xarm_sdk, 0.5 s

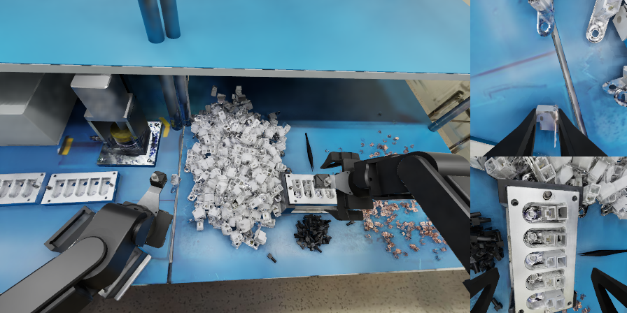R 614 -343 80, 27 23 -93, 96 -5 27, 100. L 564 63 23, 25 -9 -96, -33 -95 1, 23. Camera 432 -68 553, 50 -10 -86, -7 -99 8
right.set_servo_cartesian([613.8, -342.9, 79.8, 163.9, -13.5, 90.8])
right.set_gripper_position(848)
left.set_servo_cartesian([563.9, 63.3, 23.0, 179.7, -15.2, -19.0])
left.set_gripper_position(194)

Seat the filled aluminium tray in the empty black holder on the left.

right.set_gripper_position(850)
left.set_servo_cartesian([563.4, 68.2, 18.3, 179.6, -15.0, -18.9])
left.set_gripper_position(361)
